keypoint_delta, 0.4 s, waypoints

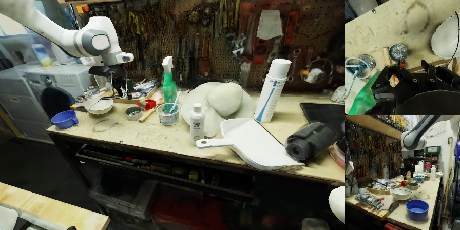R -258 340 700, 5 100 -2, -79 5 61, 73. Camera 434, -4 55 83, 100 7 0

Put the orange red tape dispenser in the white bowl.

R571513518493503495487497511
